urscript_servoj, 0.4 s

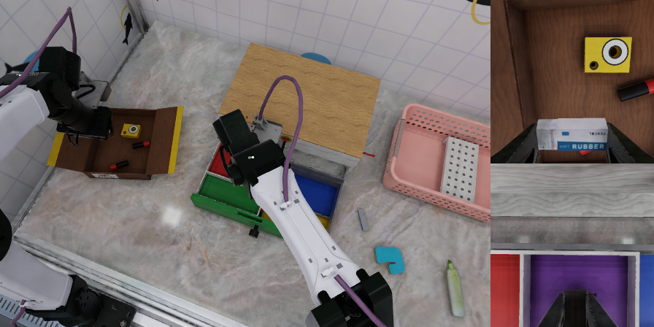R joints 49 142 130 -59 17 43, 413 73 82, 43 4 -90, 3 -100 -3, 14. L joints 21 105 77 -50 0 8, 359 449 95, 22 9 -97, 25 -97 -3, 42. Camera 144 0 753, 36 14 -92, 35 -94 0
servoj([0.8500, 2.4705, 2.2702, -1.0302, 0.2951, 0.7541]) # right
rq_move(217) # right
servoj([0.3663, 1.8239, 1.3469, -0.8644, -0.0005, 0.1315]) # left
rq_move(139) # left

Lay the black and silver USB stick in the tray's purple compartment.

servoj([0.8498, 2.5011, 2.2831, -1.0499, 0.3042, 0.7697]) # right
rq_move(255) # right
rq_move(168) # left
